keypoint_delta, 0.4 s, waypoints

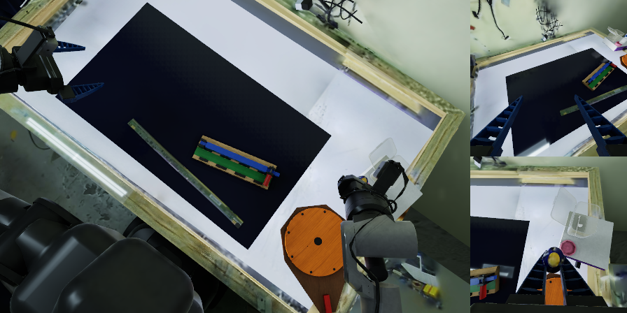R 356 788 95, 29 82 49, 85 1 -52, 19. L -324 666 353, 71 57 41, 49 1 -87, 101. Camera 927, 4 98 20, 100 -4 0

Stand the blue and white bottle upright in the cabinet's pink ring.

R526503495515500491483499511
